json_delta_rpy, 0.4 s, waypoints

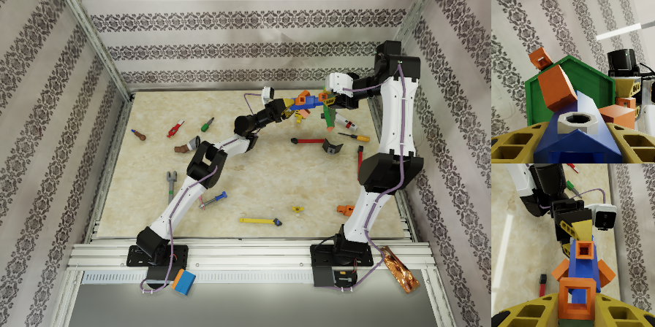R 408 -247 337, 33 69 -64, 90 -3 44, 23. L 474 -158 228, 8 -85 53, -41 45 79, 38. Camera -173 -11 966, 49 2 -87, 0 -100 -2

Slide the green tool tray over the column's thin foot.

{"right": {"position": {"x": 1.2, "y": 5.0, "z": 8.9}, "rotation": {"roll": -0.5, "pitch": -1.9, "yaw": -0.2}, "grip": 0.00}, "left": {"position": {"x": 0.0, "y": 0.0, "z": 0.2}, "rotation": {"roll": 0.0, "pitch": 0.1, "yaw": 0.0}, "grip": 0.00}}
